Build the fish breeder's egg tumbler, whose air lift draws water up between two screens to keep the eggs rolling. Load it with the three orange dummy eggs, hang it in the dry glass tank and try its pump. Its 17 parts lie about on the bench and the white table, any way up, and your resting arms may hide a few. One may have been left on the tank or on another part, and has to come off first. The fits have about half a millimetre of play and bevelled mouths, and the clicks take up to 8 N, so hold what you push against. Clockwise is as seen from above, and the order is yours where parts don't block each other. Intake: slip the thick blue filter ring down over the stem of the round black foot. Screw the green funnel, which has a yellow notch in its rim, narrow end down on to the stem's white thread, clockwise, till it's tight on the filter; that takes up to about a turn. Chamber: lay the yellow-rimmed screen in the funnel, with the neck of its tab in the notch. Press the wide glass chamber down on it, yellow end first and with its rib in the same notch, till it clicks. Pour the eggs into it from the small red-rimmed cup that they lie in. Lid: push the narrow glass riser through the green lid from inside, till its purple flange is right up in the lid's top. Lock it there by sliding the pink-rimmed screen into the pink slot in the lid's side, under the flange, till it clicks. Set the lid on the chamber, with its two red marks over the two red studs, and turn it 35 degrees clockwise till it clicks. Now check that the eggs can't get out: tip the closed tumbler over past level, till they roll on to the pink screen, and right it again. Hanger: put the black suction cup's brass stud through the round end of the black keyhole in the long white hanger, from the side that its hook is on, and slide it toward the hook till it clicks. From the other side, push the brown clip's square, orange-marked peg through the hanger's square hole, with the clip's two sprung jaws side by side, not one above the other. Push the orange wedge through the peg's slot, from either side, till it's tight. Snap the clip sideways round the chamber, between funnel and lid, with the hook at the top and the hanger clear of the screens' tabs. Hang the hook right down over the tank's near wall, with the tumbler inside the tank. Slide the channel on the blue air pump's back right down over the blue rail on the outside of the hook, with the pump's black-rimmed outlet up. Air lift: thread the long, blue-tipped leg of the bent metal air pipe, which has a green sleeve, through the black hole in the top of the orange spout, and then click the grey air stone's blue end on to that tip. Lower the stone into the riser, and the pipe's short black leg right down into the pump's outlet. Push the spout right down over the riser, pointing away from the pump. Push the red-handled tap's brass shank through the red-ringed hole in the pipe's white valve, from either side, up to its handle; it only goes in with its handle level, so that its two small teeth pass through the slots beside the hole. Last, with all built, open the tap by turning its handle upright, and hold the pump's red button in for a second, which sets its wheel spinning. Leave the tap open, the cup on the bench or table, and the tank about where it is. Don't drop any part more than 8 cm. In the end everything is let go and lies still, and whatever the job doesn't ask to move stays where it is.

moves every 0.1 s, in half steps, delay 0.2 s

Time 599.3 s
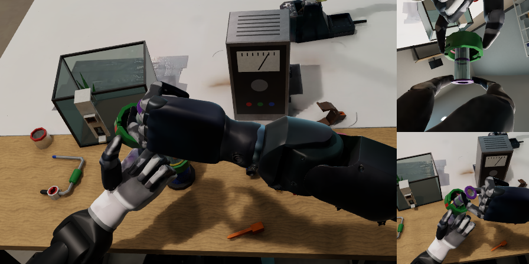C550 R470602340442529576420464452027e567612291 L460614342518403516568524569061e390666283

R496512505
R496512505
R496514505
R497512504
R497510504
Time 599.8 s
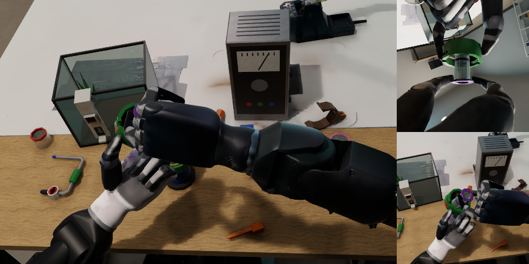C550 R468604341442529576420464453027e565614292 L460614342518403516568524569061e390666283

R500506504
R501504502
R503504501
R503504501
R501502502
R501502502
hold
R501504502
R499506503
R495508503
R493510504
